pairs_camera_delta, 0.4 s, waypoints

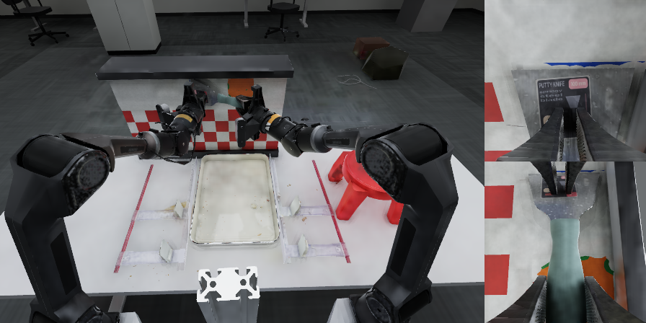R -5 -167 685, -57 -57 60, 0 -72 -69, 27. L -125 -192 717, 20 -68 70, -1 -72 -70, 9. Camera 637, -1 -72 -70

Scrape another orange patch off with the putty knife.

R: position x=-22 y=+7 z=-7 rotation rx=+1.2 ry=-0.5 rz=-1.5 grip=-27 | L: position x=-25 y=+14 z=-14 rotation rx=+0.3 ry=-0.4 rz=-0.6 grip=-1
